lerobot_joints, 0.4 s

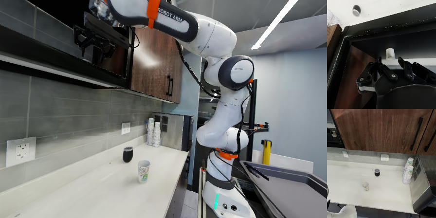R joints -67 -19 92 -75 -19 111 48, 587 316 711, 74 -24 -62, 29 96 -2, 64. Camera 106 576 505, 38 -92 -1, -92 -38 8
{"j1.pos": -67.0, "j2.pos": -19.1, "j3.pos": 91.8, "j4.pos": -74.6, "j5.pos": -19.5, "j6.pos": 111.3, "j7.pos": 48.5, "grip.pos": 73}

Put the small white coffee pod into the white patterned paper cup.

{"j1.pos": -73.8, "j2.pos": -20.1, "j3.pos": 96.2, "j4.pos": -75.3, "j5.pos": -17.3, "j6.pos": 116.1, "j7.pos": 47.7, "grip.pos": 72}
